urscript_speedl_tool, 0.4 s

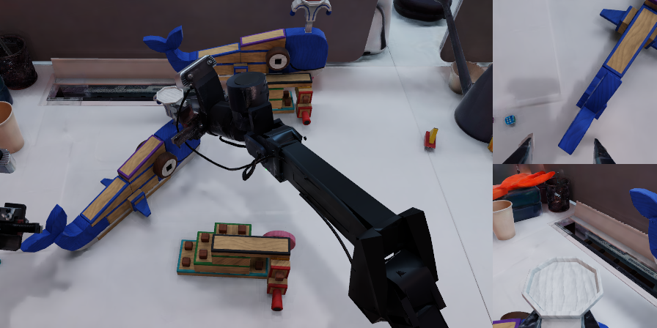R -116 536 588, -76 25 59, 62 1 79, 22. L -341 540 336, 4 82 57, 100 0 -8, 40. Camera 707, 1 77 64, 100 -1 0

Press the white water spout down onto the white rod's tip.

speedl(in_tool([-0.022, 0.001, 0.002, 0.01, 0.13, -0.01]), a=5) # right
rq_move(232) # right
speedl(in_tool([0.000, 0.000, 0.000, 0.00, 0.00, 0.00]), a=5) # left
rq_move(143) # left
